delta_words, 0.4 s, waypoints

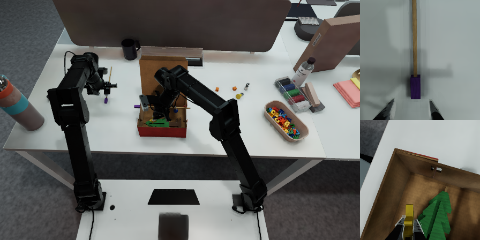R -90 776 508, -49 83 -27, -32 12 94, 9. L -353 816 663, -1 98 20, 100 0 5, 31. Camera 871, 2 84 54, 100 -3 0

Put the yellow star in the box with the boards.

R left 24 down 35 near 3 tipnear 1 cw 1 close 7 L near 1 tipaway 0 close 1
